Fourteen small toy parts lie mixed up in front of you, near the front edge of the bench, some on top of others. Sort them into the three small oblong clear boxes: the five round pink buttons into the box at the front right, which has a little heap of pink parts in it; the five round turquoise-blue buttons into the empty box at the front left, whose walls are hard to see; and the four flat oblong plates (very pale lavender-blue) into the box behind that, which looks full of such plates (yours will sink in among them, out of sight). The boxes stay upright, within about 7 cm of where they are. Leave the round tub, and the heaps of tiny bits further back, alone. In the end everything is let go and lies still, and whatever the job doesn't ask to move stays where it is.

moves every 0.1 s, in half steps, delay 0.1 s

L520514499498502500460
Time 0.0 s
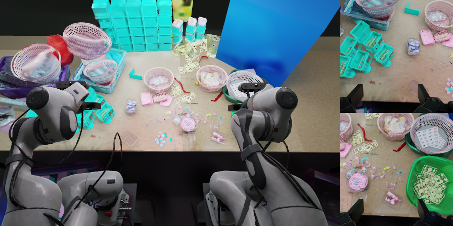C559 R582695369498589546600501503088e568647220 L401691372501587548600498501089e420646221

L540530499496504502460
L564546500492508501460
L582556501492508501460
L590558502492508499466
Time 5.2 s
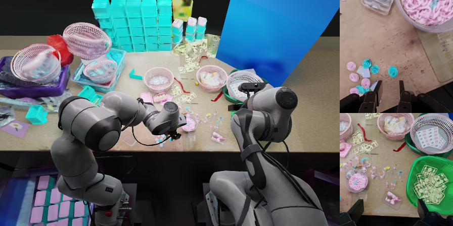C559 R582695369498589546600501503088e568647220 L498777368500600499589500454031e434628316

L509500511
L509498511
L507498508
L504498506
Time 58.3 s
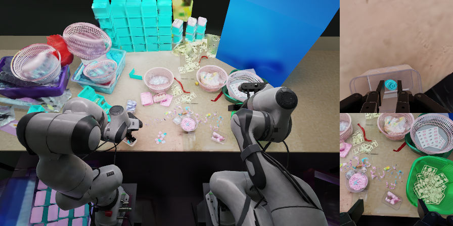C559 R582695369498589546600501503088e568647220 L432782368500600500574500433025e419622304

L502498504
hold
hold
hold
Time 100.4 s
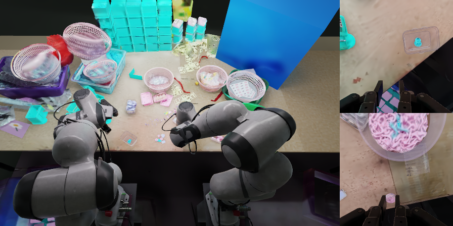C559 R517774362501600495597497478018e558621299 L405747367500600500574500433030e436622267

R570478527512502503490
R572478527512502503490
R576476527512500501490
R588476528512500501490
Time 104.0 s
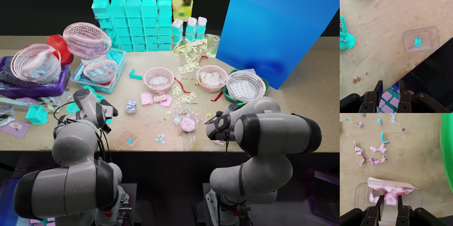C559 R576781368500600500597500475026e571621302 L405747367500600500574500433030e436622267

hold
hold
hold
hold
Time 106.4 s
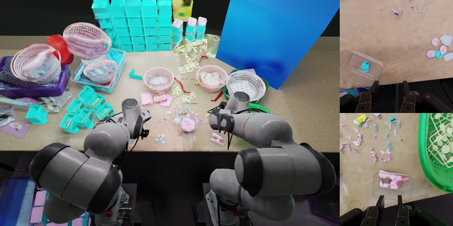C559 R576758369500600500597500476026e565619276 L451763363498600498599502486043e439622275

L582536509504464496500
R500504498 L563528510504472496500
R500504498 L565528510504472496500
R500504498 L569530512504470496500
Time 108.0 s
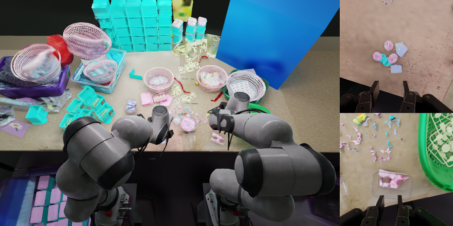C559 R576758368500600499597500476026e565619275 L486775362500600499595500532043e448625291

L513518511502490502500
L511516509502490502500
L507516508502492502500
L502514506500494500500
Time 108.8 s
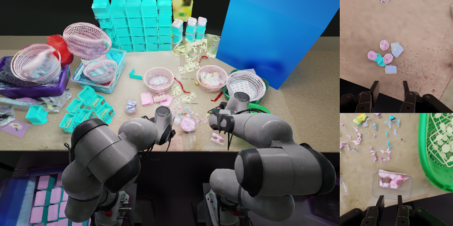C559 R576758368500600500597500476026e565619276 L489777363500600500593500536043e452627291

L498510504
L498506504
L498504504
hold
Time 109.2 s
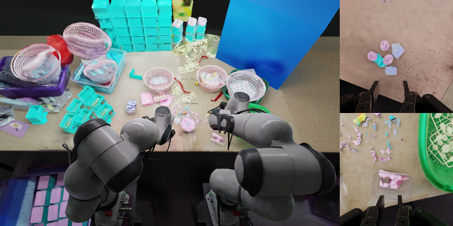C559 R576758368500600500597500476026e565619276 L488778363500600500593500538043e453628291

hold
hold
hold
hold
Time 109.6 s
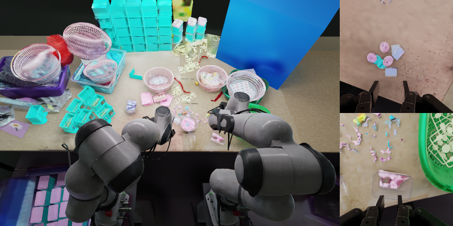C559 R576758368500600500597500476026e565619276 L488778363500600500593500537043e454628291

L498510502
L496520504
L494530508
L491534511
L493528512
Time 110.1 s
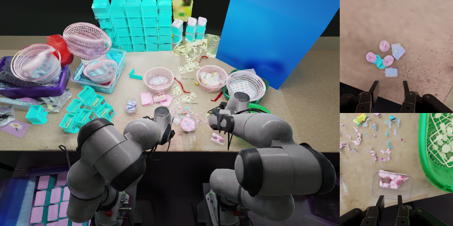C559 R576758368500600500597500476026e565619276 L488781363501600498593500537043e456629292

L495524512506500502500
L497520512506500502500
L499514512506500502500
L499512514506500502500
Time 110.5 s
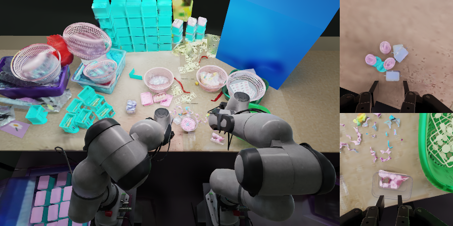C559 R576758368500600500597500476026e565619276 L487784363500600497593501537043e459631293

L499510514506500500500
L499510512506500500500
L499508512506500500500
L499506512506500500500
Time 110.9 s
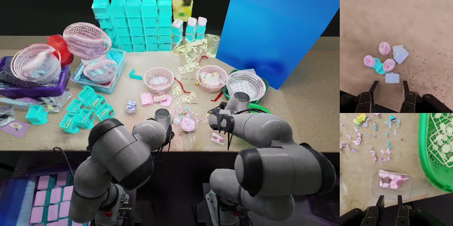C559 R576758368500600500597500476026e565619276 L487786363500600497593501537043e461633293

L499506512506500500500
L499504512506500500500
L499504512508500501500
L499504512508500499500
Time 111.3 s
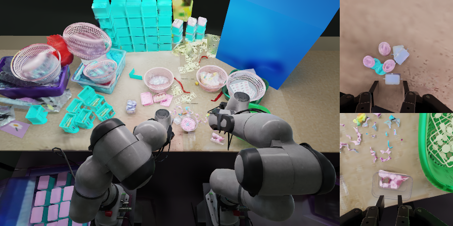C559 R576758368500600500597500476026e565619276 L487787363499600497593502537043e462633293

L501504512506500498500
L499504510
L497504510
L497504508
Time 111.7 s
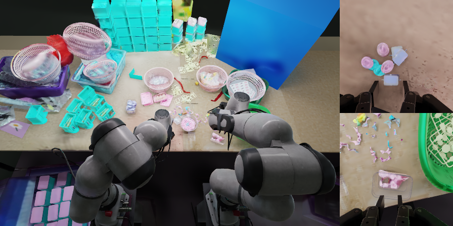C559 R576758368500600500597500475026e565619276 L488787363500600498593500537043e462633294

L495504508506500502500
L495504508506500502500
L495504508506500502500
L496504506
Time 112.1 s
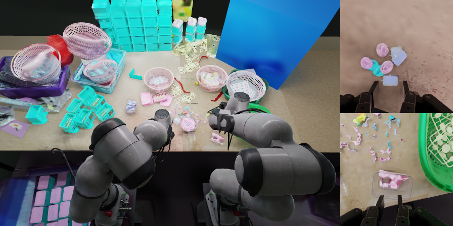C559 R576758368500600500597500475026e565619276 L488787364501600498593500537043e462633294

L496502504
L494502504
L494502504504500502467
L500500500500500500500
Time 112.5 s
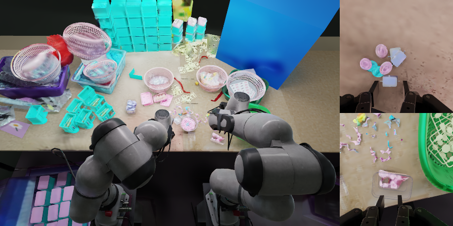C559 R576758368500600500597500475026e565619276 L488787364501600499593500537042e462634294

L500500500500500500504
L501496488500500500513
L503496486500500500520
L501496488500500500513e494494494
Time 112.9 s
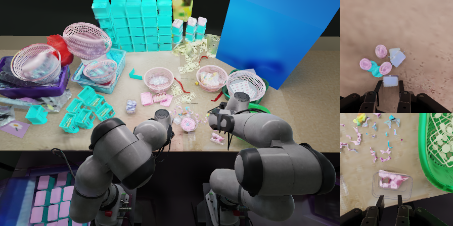C559 R576758368500600500597500475026e565619276 L488787364501600499593499537034e462633294

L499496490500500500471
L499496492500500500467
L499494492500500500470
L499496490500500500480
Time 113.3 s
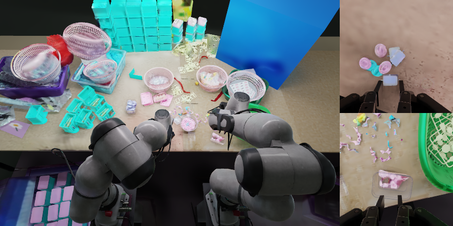C559 R576758368500600500597500475026e565619276 L488787364501600499593499537026e462633294

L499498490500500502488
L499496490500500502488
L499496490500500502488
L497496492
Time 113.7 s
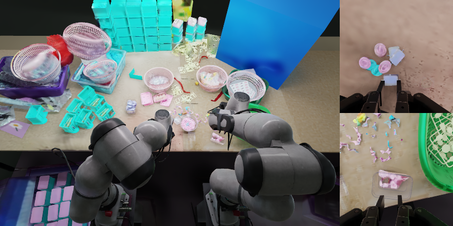C559 R576758368500600500597500475026e565619276 L489787364501600499593499537022e462633294

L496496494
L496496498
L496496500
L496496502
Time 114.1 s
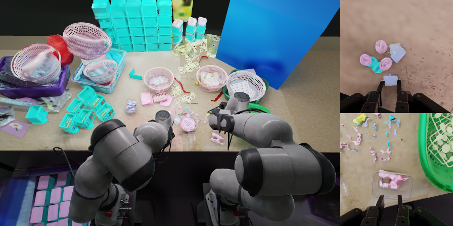C559 R576758368500600500597500475026e565619276 L489787363500600499593500537022e462633293

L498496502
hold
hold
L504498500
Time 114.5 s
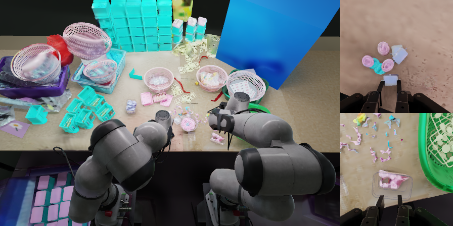C559 R576758368500600500597500475026e565619276 L488787363500600500593501537022e462633293

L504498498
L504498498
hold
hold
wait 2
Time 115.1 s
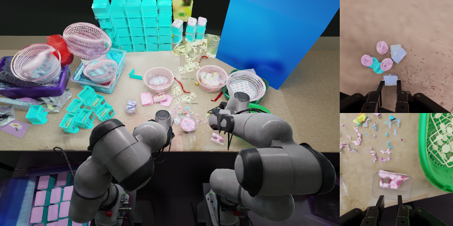C559 R576758368500600500597500475026e565619276 L488786363500600499593500537022e461633293

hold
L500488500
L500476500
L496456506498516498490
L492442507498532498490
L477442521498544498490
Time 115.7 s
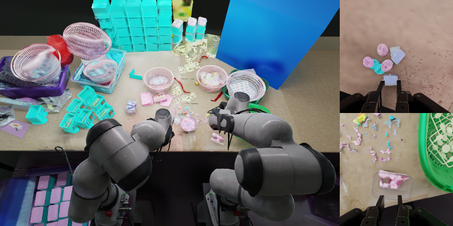C559 R576758368500600500597500475026e565619276 L488783364499600500594501533022e459631293

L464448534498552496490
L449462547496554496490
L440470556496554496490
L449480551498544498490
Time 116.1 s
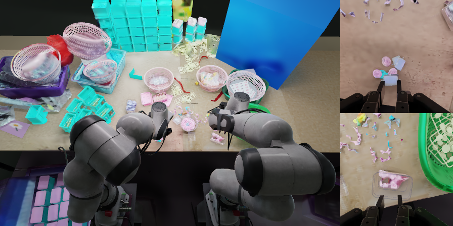C559 R576758368500600500597500475026e565619276 L482776370499600500599501510022e451627295

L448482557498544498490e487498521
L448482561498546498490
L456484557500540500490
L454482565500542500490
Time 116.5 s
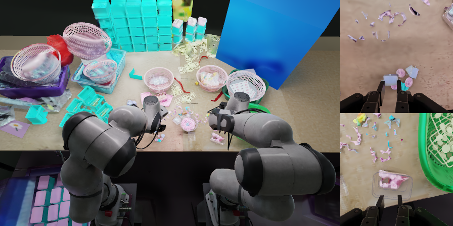C559 R576758368500600500597500475026e565619276 L473774377501600499599499489022e447626298

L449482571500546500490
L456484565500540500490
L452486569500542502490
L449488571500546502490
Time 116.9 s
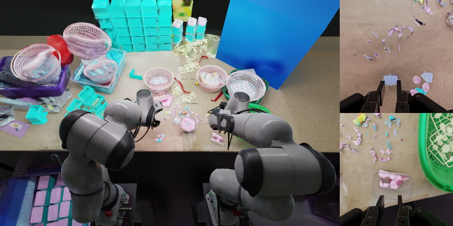C559 R576758368500600500597500475026e565619276 L466771385501600500596499473022e445626301

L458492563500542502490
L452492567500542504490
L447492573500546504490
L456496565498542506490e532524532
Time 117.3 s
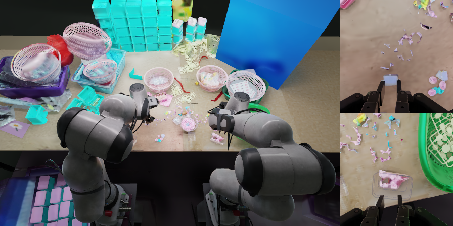C559 R576758368500600500597500475026e565619276 L458769394502600500588498453022e443626305

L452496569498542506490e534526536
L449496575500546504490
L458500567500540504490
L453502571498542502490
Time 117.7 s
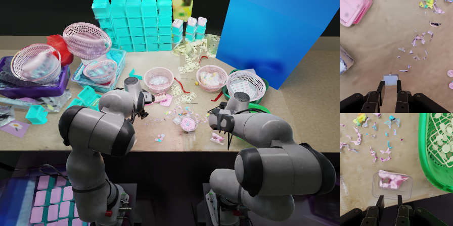C559 R576758368500600500597500475026e565619276 L451767402501600500579499438022e443627308

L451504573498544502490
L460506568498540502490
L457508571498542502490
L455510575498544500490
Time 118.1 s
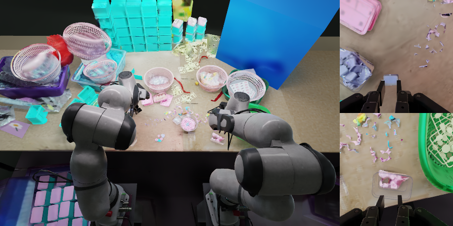C559 R576758368500600500597500475026e565619276 L441765412500600501563500422022e443630314

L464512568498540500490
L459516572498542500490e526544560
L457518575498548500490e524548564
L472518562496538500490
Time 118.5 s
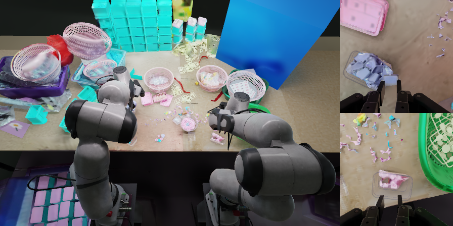C559 R576758368500600500597500475026e565619276 L433764420499600501547501412022e443632320

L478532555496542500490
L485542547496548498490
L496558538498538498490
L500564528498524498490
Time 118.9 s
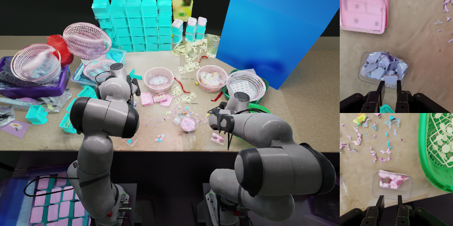C559 R576758368500600500597500475026e565619276 L428766426499600500528501404022e444636325

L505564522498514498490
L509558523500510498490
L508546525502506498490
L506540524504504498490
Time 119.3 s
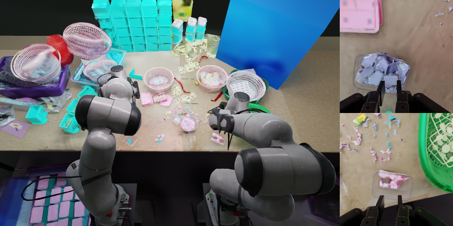C559 R576758368500600500597500475026e565619276 L427772426499600498522498402022e445640329

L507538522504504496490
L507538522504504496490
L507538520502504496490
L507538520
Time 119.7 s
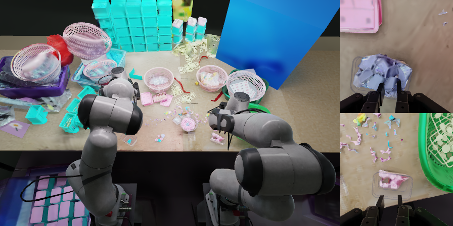C559 R576758368500600500597500475026e565619276 L427775427499600498522499402022e446641331

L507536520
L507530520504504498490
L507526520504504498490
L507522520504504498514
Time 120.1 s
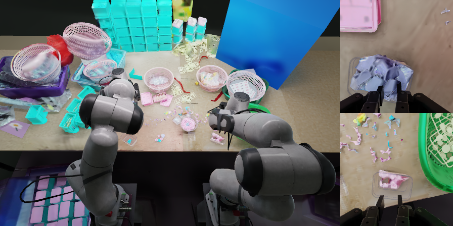C559 R576758368500600500597500476026e565619276 L427777427499600498521498402022e447642332

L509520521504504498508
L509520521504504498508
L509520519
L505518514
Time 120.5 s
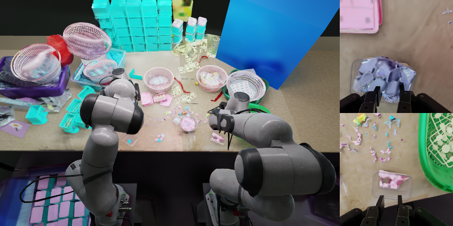C559 R576758368500600500597500476026e565619276 L427778428499600499521499402030e447643332

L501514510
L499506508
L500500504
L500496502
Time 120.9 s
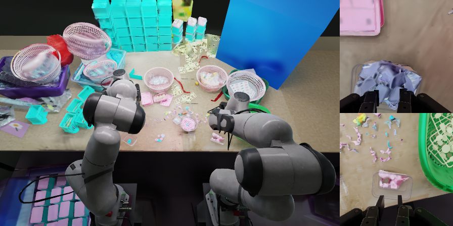C559 R576758368500600500597500476026e565619276 L428780429499600500520500402030e448645334

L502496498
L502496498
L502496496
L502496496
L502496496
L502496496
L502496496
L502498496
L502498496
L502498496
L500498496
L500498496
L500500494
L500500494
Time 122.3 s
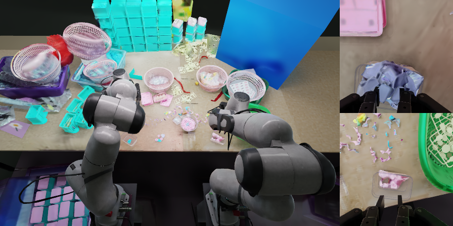C559 R576758368500600500597500476026e565619276 L428780430499600500520500402030e448645334

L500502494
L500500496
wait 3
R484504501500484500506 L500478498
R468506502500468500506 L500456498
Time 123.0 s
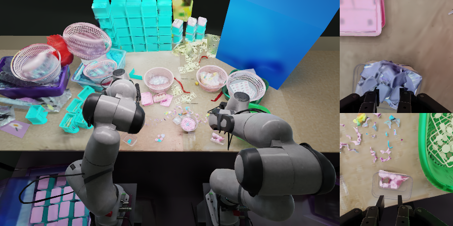C559 R576758368500600500597500476026e565619276 L428780429500600500520500402030e447644334

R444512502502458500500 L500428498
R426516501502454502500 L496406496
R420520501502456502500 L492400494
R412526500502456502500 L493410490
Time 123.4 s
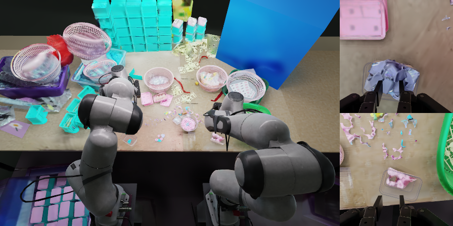C559 R569758369501600499600499493032e565619276 L429771430501600501519501402030e446641330

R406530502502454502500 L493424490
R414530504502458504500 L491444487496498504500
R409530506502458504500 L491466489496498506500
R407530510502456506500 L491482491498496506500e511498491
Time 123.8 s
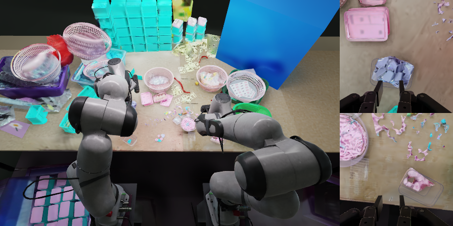C559 R558760368503600499599498511032e565619277 L429760430503600501518501402030e443636326

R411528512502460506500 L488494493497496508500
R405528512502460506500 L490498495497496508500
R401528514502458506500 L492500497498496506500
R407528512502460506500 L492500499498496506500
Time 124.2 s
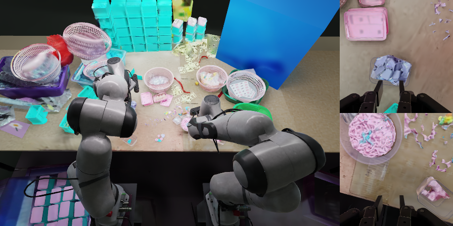C559 R545763367503600500595497532032e564619282 L429758429502600500518500402030e443635324

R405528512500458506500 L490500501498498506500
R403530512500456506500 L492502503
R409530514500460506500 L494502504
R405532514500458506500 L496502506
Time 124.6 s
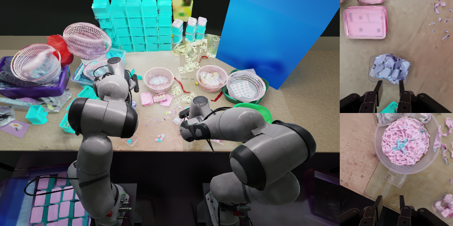C559 R532765367502600500587498550032e562619287 L428758428501600500520499402030e443635324

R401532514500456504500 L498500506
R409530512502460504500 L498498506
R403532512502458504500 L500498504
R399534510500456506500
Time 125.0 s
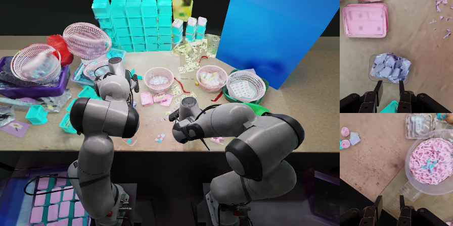C559 R521767368502600500577498563032e560620293 L428758429500600499520499402030e444636324

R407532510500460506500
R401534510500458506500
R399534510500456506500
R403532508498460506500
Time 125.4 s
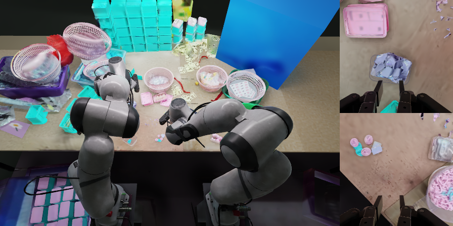C559 R508770368502600501562498578032e557622301 L428758429499600499520499402030e444636324

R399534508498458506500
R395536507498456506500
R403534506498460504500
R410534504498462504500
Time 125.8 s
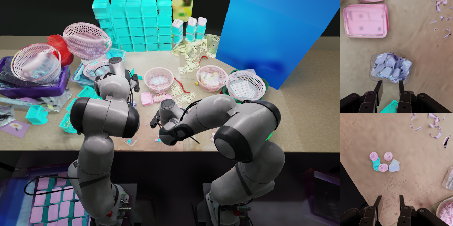C559 R495772369502600501546498589032e553625308 L428758429499600499520499402030e444636324

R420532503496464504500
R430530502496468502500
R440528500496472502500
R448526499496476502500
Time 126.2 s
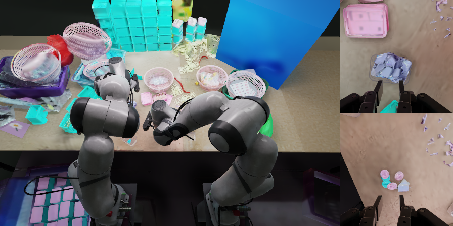C559 R485774370501600502532498595032e550628314 L428758429499600499520499402030e444636324

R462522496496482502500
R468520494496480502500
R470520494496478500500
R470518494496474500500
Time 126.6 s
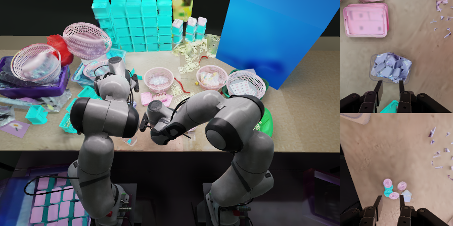C559 R480775370500600502524498597032e548630317 L428758429499600499520499402030e444636324

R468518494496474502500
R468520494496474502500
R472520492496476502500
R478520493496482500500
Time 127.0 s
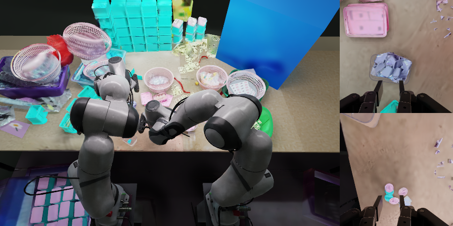C559 R477776371500600501515499599032e547631318 L428758429499600499520499402030e444636324

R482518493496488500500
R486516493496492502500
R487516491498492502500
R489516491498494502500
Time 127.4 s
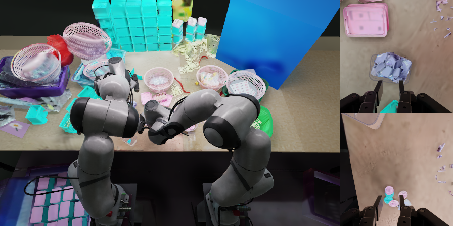C559 R476776371500600501511499599032e547631319 L428758429499600499520499402030e444636324

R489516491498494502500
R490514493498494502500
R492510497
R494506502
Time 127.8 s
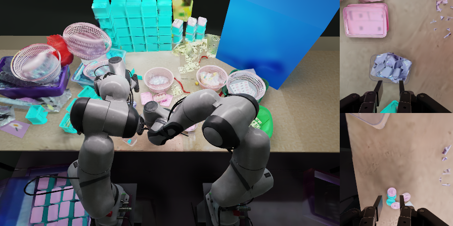C559 R475778369501600500508500600032e546632320 L428758429500600499520499402030e444636324

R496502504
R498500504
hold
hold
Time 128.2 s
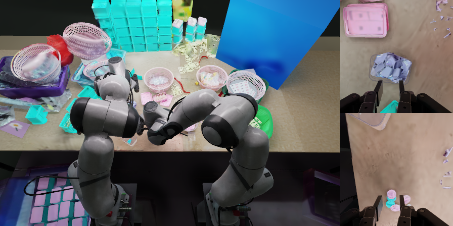C559 R475778370500600500508500600032e546633321 L428758429500600499520499402030e444636324

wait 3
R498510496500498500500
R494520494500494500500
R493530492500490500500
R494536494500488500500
